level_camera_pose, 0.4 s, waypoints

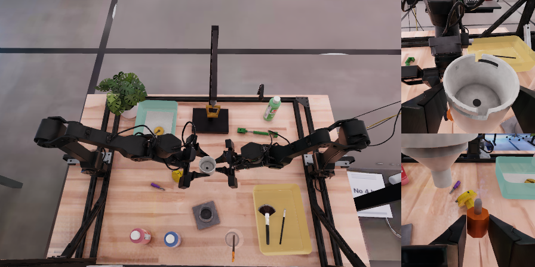R 38 902 286, -93 38 -2, -2 0 100, 20. L 14 806 254, 89 43 -12, -13 1 -99, 58. Camera 1025, -1 90 43, 100 1 0
R509726321407538498498500600020 L503702314589543488487501401058

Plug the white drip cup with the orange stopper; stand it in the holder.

R508725320405531498498500600007 L503701316590543491489501401045
